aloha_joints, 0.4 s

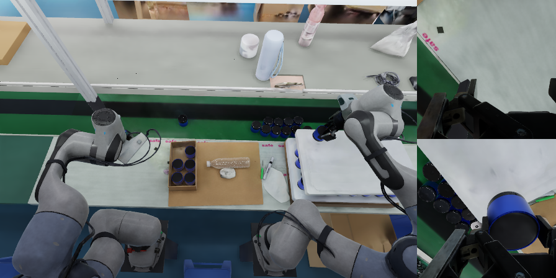R joints -123 60 114 -126 -42 99 -52, 429 -501 318, 11 20 -97, -87 50 0, 60. L joints -7 -48 16 -159 25 117 -66, 321 403 283, 10 18 -98, -87 49 0, 88. Camera -101 7 1218, 47 1 -88, 3 -100 1
[-0.121, -0.843, 0.283, -2.779, 0.442, 2.043, -1.153, 1.00, -2.153, 1.051, 1.982, -2.200, -0.733, 1.735, -0.907, 0.68]

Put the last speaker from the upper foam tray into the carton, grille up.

[-0.121, -0.843, 0.283, -2.779, 0.442, 2.043, -1.153, 1.00, -2.135, 1.029, 2.134, -2.438, -0.674, 1.829, -0.738, 0.23]
